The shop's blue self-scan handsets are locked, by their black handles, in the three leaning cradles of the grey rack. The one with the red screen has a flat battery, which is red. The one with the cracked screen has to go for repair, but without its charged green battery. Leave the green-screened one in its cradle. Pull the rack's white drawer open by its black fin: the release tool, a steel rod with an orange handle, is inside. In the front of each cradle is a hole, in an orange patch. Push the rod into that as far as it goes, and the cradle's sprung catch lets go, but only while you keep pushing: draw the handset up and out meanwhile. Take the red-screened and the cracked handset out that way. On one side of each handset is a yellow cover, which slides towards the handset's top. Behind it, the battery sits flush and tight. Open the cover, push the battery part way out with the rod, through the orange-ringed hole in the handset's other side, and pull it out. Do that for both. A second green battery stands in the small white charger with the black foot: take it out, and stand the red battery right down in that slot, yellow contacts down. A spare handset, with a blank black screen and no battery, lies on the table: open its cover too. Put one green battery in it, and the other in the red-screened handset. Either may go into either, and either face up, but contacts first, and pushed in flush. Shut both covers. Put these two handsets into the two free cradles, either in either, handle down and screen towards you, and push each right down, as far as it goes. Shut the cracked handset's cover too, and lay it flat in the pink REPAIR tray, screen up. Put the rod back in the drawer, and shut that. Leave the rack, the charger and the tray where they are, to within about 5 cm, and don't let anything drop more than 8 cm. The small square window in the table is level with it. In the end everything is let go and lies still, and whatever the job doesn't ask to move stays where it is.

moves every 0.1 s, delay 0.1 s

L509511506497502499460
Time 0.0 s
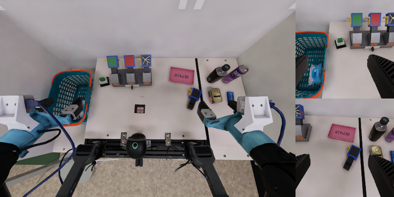C574 R564598274499566575600500502096 L421596279502563578600500497097

L517522512494504498460
L523530517491504496460
L516522516494502497470
L517522517494502498483
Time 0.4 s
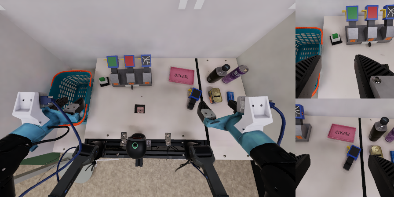C574 R564598274499566575600500502096 L426602281507568573600498493047

L520525519494502498494
L525530522492503498500
L527533523491502499500
L527533522492501499500
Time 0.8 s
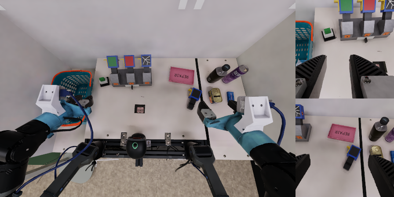C574 R564598274499566575600500502096 L432611286510574566599495490036

L527533522492501500500
L518522516495500500500
L518522516495500500500
L521526517495499501500
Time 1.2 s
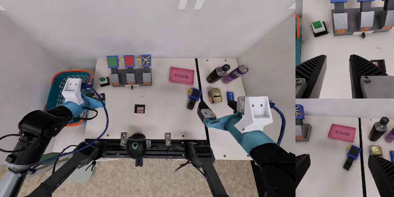C574 R564598274499566575600500502096 L440621292510581558599495489036

L525530520494499501500
L519522515496499501500
L519523515496499501500
L522525517496499502500
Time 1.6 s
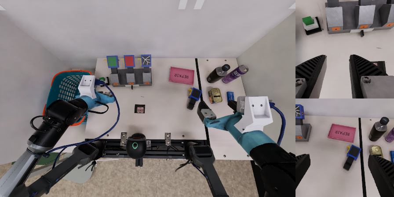C574 R564598274499566575600500502096 L446629296508585552600496491036

L526530520496498502500
L528531522497498502500
L529529523498497501500
L529528523498497501500
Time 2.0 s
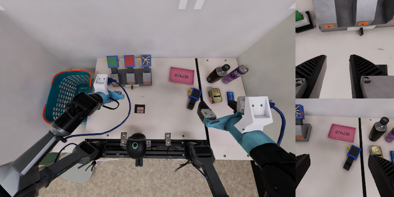C574 R564598274499566575600500502096 L453640301503588547600500493036

L529528523499497500500
L530529523500497500500
L528527521500497499500
L522518516
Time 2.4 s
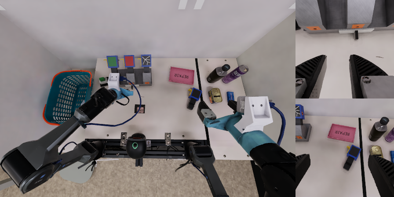C574 R564598274499566575600500502096 L461650307500590544600502497036

L519514514
L517513513501499499500
L517513513501498499500
L515511511
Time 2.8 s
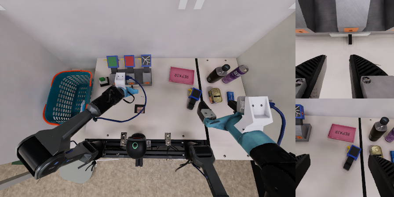C574 R564598274499566575600500502096 L466656311499590543600502499036

L513509509
L512507508
L511506507
L511506507501500499500
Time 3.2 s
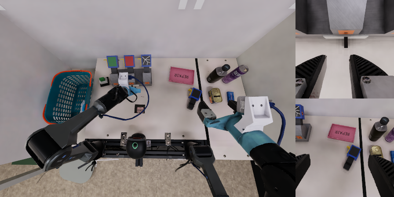C574 R564598274499566575600500502096 L469660313498590543600502500036

L511505507
L510505507501499499500
L509503505
L507501504
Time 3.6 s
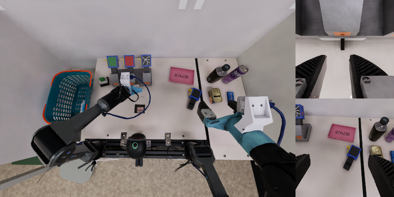C574 R564598274499566575600500502096 L470662314497590543600502501036

L506500503
L505500503
L505500503
L505500503
L505500502
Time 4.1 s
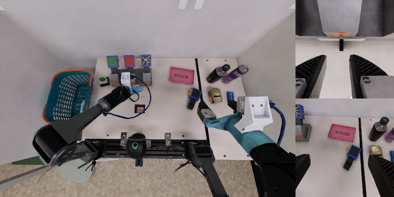C574 R563598274499566575600500502096 L471662314497590543600502502036

L503500502
hold
hold
hold
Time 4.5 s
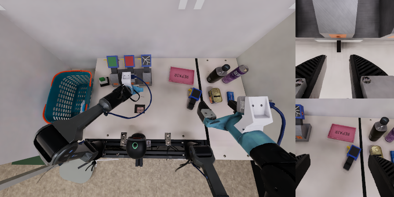C574 R563598274499566575600500502096 L472662315498590544600501501036

hold
L499506504
L498513508
L497517511
L497519512
L496519512
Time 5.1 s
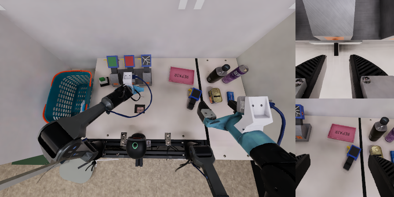C574 R563598274499566575600500502096 L473666317499590544600501500036

L496519512
L496512509
L497505505
L497500503
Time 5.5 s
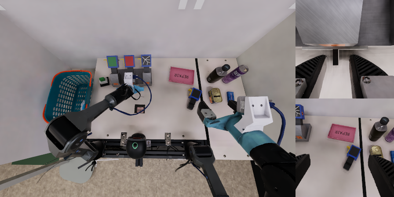C574 R563598274499566575600500502096 L472672320498590544600502500036

L497499502
L497499502501499500464
L497499502501499500464
L497500501501499500478
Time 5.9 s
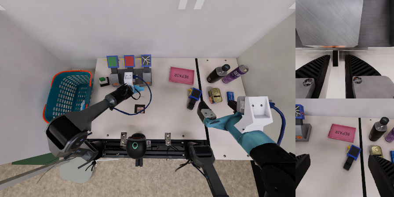C574 R563598274499566575600500502096 L472672320498590544600502501008

L499500501500500500492
L500500500500500500492
L500500500500500500492
L501500488
L503500475499501500492
L501501466
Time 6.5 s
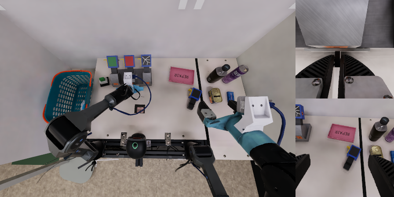C574 R563598274499566575600500502096 L472672319498590544600502501008

L501502461497500500492
L501501460497500500492
L501501459496500500492
L501502458496500501492
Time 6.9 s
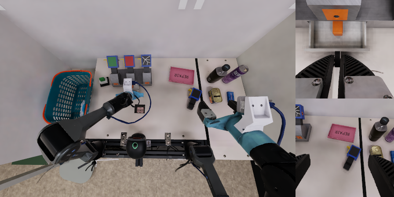C574 R563598274499566575600500502096 L472672307498590543600501501008

L501502458496500501492
L500502458497500501492
L500502459497500501492
L500501471
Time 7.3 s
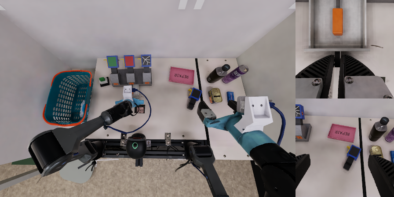C574 R563598274499566575600500502096 L472672297498591542600502501008

L500501482
L499501490
L499501492
L499501493
